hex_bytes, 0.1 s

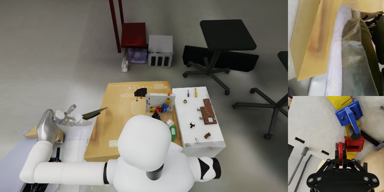R 78 1178 659, 4 1 100, 56 83 -3, 6. L -406 1137 527, 47 86 21, 83 -51 23, 70. Camera 1250, -1 83 56, 100 1 0

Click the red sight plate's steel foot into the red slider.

7FD80F80B800800800FFF800800800800800800000
